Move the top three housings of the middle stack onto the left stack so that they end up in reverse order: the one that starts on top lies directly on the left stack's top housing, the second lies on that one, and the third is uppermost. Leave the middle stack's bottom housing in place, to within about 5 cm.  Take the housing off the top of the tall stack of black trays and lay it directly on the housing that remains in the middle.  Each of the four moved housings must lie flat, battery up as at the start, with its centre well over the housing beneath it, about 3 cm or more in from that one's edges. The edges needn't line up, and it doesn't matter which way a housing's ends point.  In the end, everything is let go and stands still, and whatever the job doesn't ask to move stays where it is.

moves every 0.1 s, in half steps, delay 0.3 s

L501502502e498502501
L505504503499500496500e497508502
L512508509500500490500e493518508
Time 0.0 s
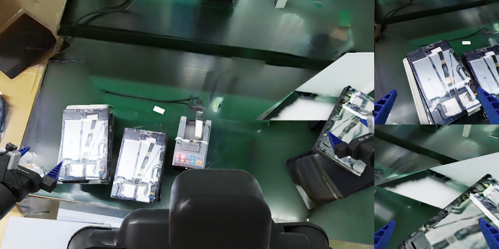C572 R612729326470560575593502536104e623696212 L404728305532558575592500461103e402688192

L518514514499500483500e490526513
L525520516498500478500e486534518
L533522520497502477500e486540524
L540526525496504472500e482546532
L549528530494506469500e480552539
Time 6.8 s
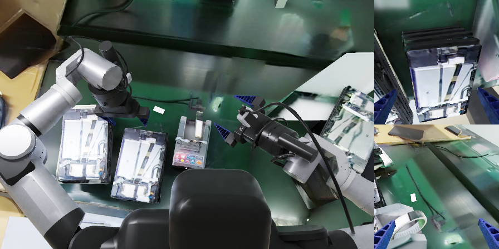C572 R526746343428537558556483581104e624707257 L456761337517597484598481488103e410682297

R441508435507472499500e495478532
R448510431506472498500e494478528
R458510434504474499500e494480525
R466508438504476499500e496480521
R475510443503480498500e496482518
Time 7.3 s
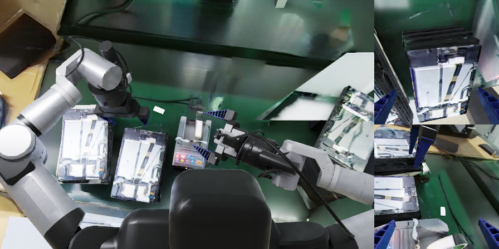C572 R508747327415534541534475591104e623702266 L456761337517597484598481488103e410682297

R482510448502482499500e497484515
R485508456500486500500e497486512
R491508466499488498500e497488510
R495504474500490497500e498492507
R497502487e500496503
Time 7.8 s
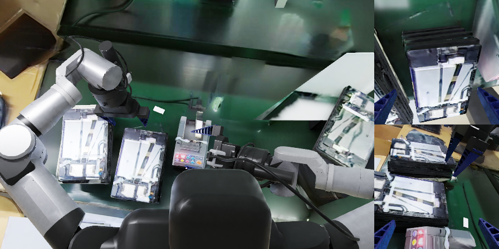C572 R501750313409534525516472595104e622698271 L456761337517597484598482488103e410682297

R498500494e500500500
hold
hold
hold
hold
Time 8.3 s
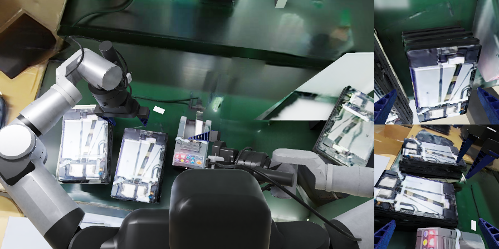C572 R499751309409535521511472595104e621697273 L456761337517597484598482488103e410682297

R484500490500498503500 L508500504
R468500482499496506500 L515500509500500503500
R448498472499492508500 L523500513499500506500
R437500468499492508500 L527500515501502507500
R423502461499492508500 L533504520501502507500
R414500456499492508500 L536506523500500510500
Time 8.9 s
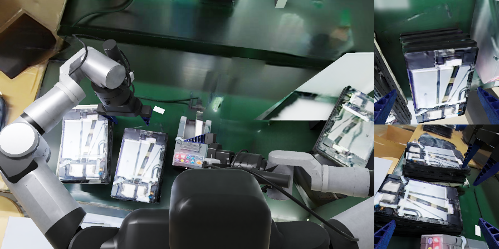C572 R495750306407532518509473596104e619702274 L458761338515598484598483488103e413683299

R410502454501494507500 L530520519500500510500
R410510454499496506500 L525532516502502509500
R420530456 L516542510500500510500
R429550462500500503500 L511544507500500510500
R450570476500502500500 L504544505499500508500
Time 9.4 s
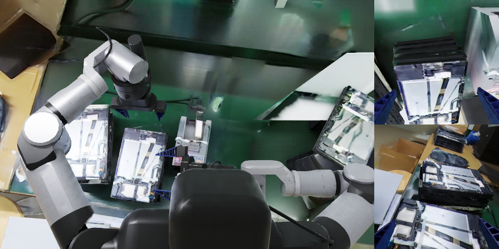C572 R473751295404526512504473596104e607721277 L467764343508598485599490487103e424684305

R468580485500504497500 L500544500501502507500
R485574494502508496500 L497536500499502506500
R493560495502510496500 L498530497499500506500
R499544498502508496500 L497522500
R500530500500506497500 L498516497
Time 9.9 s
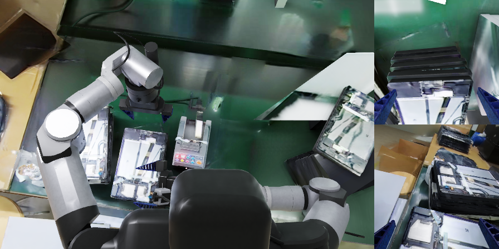C572 R459764288404525513506472596104e593738271 L469774344500599485599498486103e431689308

R501514502 L497508500
R500506500 L499506498
L499504498
L499504498
L497504500
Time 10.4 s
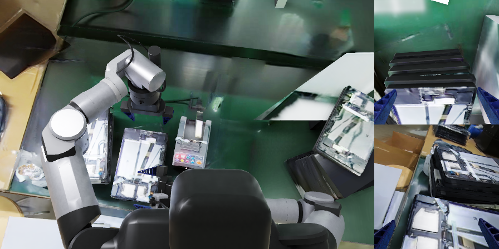C572 R459772287405527518510471595104e590743263 L469777344498599485599500486103e433691308

L499504498
L499504498
L498504497
L498504497
L497504500
L497502500
L497502500
L497502500
L497502500
L499504498
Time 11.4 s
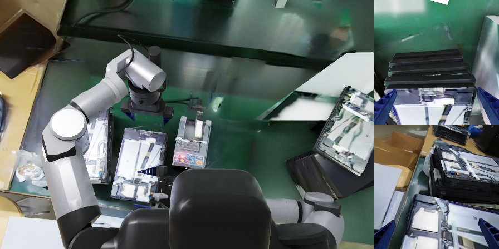C572 R459772287405527518510470595104e590743263 L469777344498599485599500486103e433691308

L498504497
L498502497
hold
L497502500
L497502500
L497502500
L497502500
L497502500
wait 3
R498512501 L499514498
R500526503 L498528497
R500540503 L498540497
R500546503500502497500 L498544497
R500540503 L498538497
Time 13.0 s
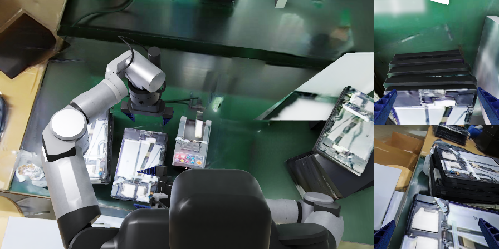C572 R459774287405526518510470595104e590744262 L469779344498599485599500486103e433692308

R500534500 L498532497
R501518504 L499516493
R503508510 L499506488
R501500512 L499500488
R503502513 L497500490
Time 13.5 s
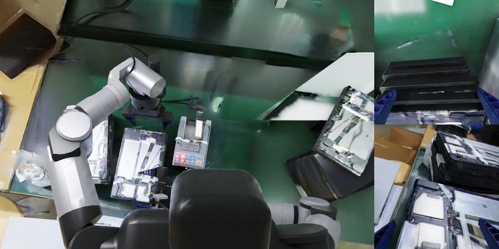C572 R458783288406527519511470595104e588745260 L468788343498599485599500486103e434696308

R504502512 L497500490498502501500
R506502513500502497500 L499502488
R506502518503502498500 L499502486495500504500
R509504524503504498500 L498502484494500502500
R509502528503504498500 L499502483494502502500
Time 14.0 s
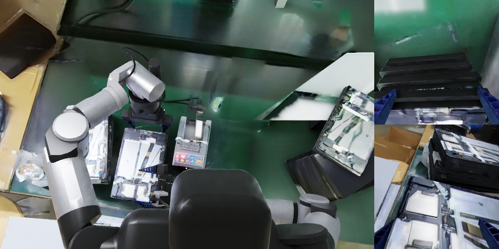C572 R459783291406527519511470595104e588745262 L468788341498599485599500485103e432696307

R510500533505506496500 L498500478493502501500
R512490531505504496500 L500490480493502501500
R514480530505504496500 L501482479493502501500
R519474528505504496500 L504476476492500503500
R525474526505504496500 L506476475492498503500
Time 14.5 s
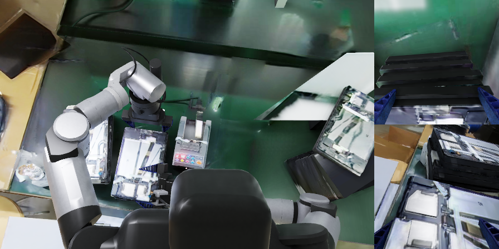C572 R459783291406528520511470595104e588744262 L468788340497599484599500486103e432696307

R521486527505504496500 L503486478493498501500
R512496529506504498500 L498496478493500501500
R509500528506504498500 L497502477491502502500
R509500528505504496500 L499502476491502502500
R509500528505504496500 L500502477491502502500
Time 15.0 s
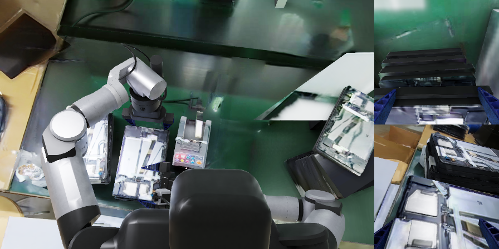C572 R461778291406528519510469595104e591742264 L469783341498599484599500488103e431694308

R511500527505504496500 L499502476491502502500
R511502527504504499500 L499502476493502501500
R511502527504504499500 L499502476493502501500
R512504529505506496500 L500502477493502501500
R512506529505506496500 L500502477491502502500
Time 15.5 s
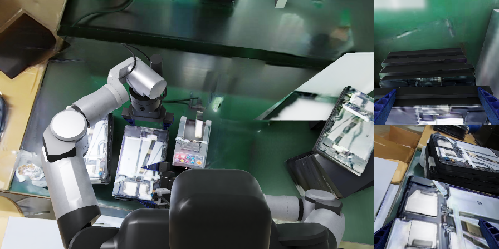C572 R461777291406528519510469595104e591742264 L469783341498599484599500488103e432694308

R516494530505504496500 L499494476494496502500
R521482530 L497484474494492502500
R521466530505502496500 L496468472493492501500
R517456528505502496500 L498458471490494500500
R514438527506500495500 L495442474490494500500
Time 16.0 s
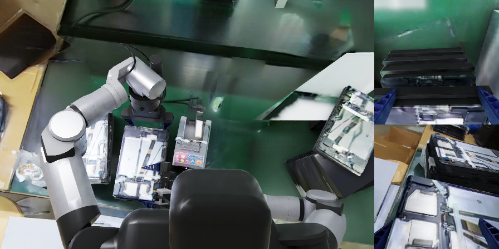C572 R462777291406528519510469595104e592741265 L468782341498599485599501490103e430693307

R512428529506500495500 L491432476493492501500
R493424536508500497500 L470430485493492501500
R474428541508502497500 L456436489493494501500
R456444547509502498500 L437452494493492501500
R446460551507502499500 L426468497493492501500
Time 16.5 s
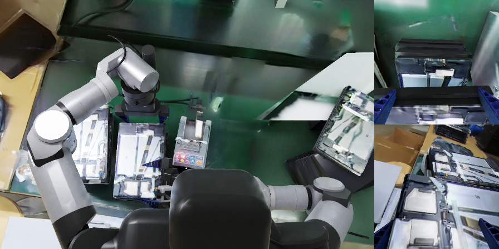C572 R464764291406531516506471595104e594736273 L465768341499599485600501498103e425686306

R441480554506502498500 L420482499494492499500
R439490556505502496500 L420492499494492499500
R439496556505502496500 L418498499494490499500
R438498557506502498500 L416500500496490501500e479490486
R436498558504502499500 L416502500496492501500e483490488
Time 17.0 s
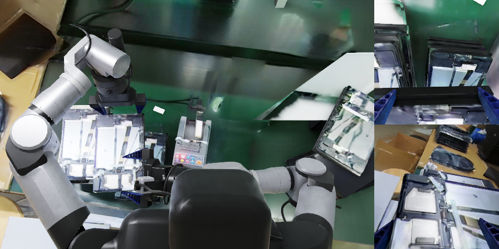C572 R449753295406531512503470595104e581733286 L447759345500599486600501505103e417680302

R437500560504500499500 L420502502497492500500
R443504557 L429506500497492500500
R451510554506502498500 L436512497496494501500
R466518550 L454520493494496499500
R474522548504504499500 L465528492494496499500
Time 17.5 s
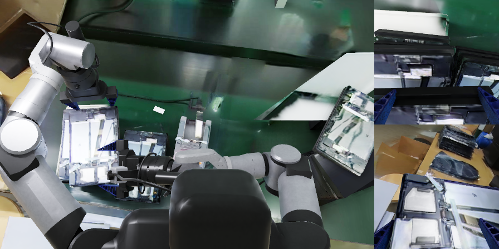C572 R432753301405530508498470595104e565729294 L426758350501599489599500512103e413679299

R488530543 L479536486494498499500
R497532541504504499500 L489538483
R501528537e496488508 L498532481494498499500
R506522536503504498500e497488510 L501526482493498501500
R506516533 L504522479493500501500
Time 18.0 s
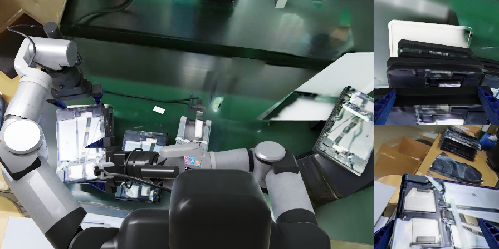C572 R422758303405530505496470595104e555726295 L415763353501600491599500515103e412682299

R507512535 L505520481
R505510532503504500500 L504516479
R506508531 L504514482494500499500
R506508523503504498500 L504512486497500500500
R504506515502502499500 L503510490
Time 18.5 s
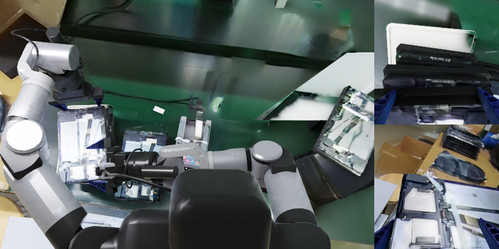C572 R422762304405529504495470595104e554726295 L415767353501600492599501515104e412684299

R504506505 L502508496497498500500
R502504493500500500500 L502504503499498498500
R502500483e504502499 L501500512499500498500
R503496475 L499496521500504500500
R504498482 L500496516
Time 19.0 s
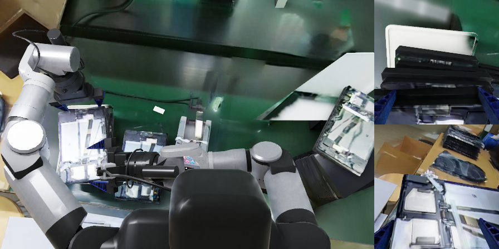C572 R422763304404529504495470595104e554727295 L415769354501600492599500516104e413685299

R502500493 L499496506
hold
hold
hold
hold
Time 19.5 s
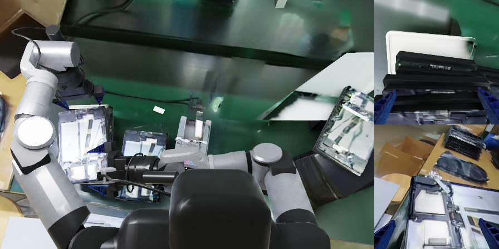C572 R422763301404529504494470595104e555728294 L414769356501600492599500515104e416686301

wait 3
R507494499 L501488502
R513488497 L500476500503500500500
R519486492 L507464499504502502500
R524486489 L514460499504504502500
R534488486498502501500 L541462493503506500500
R543490484 L554466488502506499500
R558494477498502501500 L586478483499510498500
R569494474500504503500 L606486480497510500500
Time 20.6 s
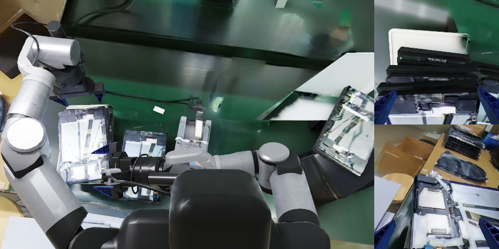C572 R427761299405529504495470595104e561728294 L417761356500600494599501513104e414682300

R574498467 L620496474496512501500
R574500467497504502500 L620500474494512499500
R572512471498506501500 L615516475494512499500
R569522471498506501500 L611528476494512499500
R555538477498506501500 L589550481494512499500
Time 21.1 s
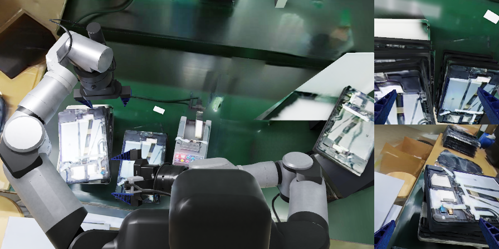C572 R444760294404528507498470595104e577733287 L441758351499600492600502506104e416678301

R544548481500506500500 L570566485496510498500
R529554488499506498500 L541574488494506499500
R519556492499506498500 L524574491494506499500
R509550495500506500500 L509568495
R505542496499506498500 L503560498497502500500
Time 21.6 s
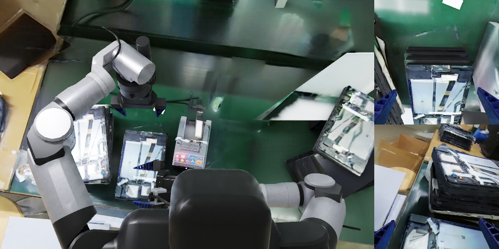C572 R458768289405527513504470595104e591738274 L465768346499599488600500495104e428684307

R502532499 L499546498497504500500
R500526500500504500500 L499536498
R498514501 L499520498
R500506500 L499508498
hold
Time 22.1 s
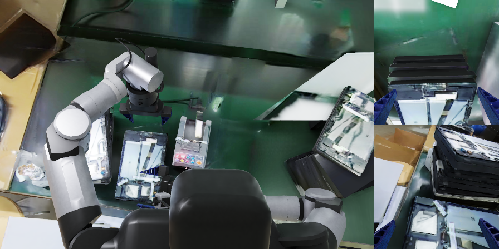C572 R461778288406528517508470595104e591742265 L467783345499599485600500491104e434692308

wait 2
R498514501 L499516498
R497528502 L499530498
R498540504500498497500 L498540497
R498544504 L498542497
R498538504 L496538495
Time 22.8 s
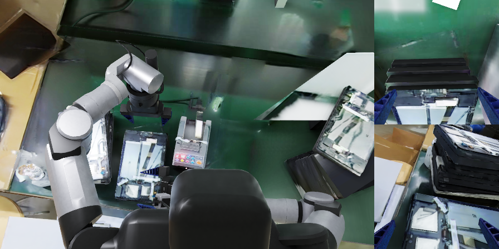C572 R460781288406528518509470595104e590743263 L467786345499599485600500491104e434694308

R498534501 L498532497500502500500
R499520506 L498518494
R500508510 L499506488
R500498510 L497502487
R500500510 L497502487
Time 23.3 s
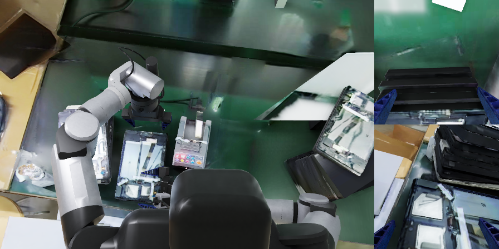C572 R460790289406529517508470595104e588744262 L467795345499599485600500490104e436699308

R501502512 L497502487
R504504515502502499500 L499502488498500501500
R505502519 L496502485496500501500
R508502527503504498500 L497504480494500502500
R509502531505506496500 L498502478494500502500
